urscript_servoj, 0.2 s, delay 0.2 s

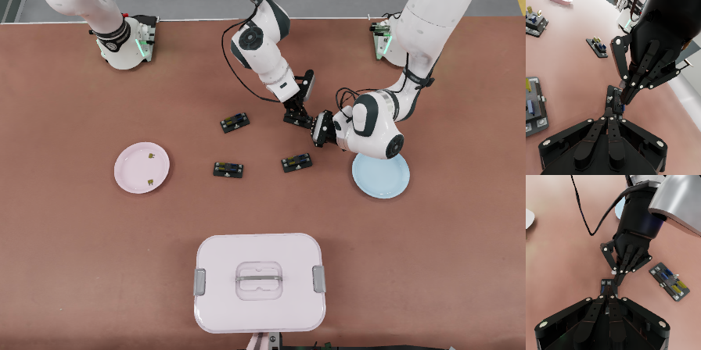R joints 68 36 0 -111 37 172 -38, 289 135 65, 8 46 -88, 95 -32 -8, 3. L joints -25 31 -5 -126 -57 123 112, 316 158 28, -54 -55 -64, -84 25 49, 0. Camera 869 28 1034, -35 -3 -94, -1 100 -2
servoj([1.1881, 0.6199, 0.0041, -1.9338, 0.6466, 3.0082, -0.6558]) # right
rq_move(246) # right
servoj([-0.4443, 0.5336, -0.0789, -2.2050, -0.9938, 2.1432, 1.9620]) # left
rq_move(254) # left

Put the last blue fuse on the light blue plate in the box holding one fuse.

servoj([1.2021, 0.6455, -0.0078, -1.9090, 0.6575, 3.0122, -0.6454]) # right
rq_move(255) # right
servoj([-0.4438, 0.5003, -0.0861, -2.2325, -0.9962, 2.1709, 2.0291]) # left
rq_move(255) # left
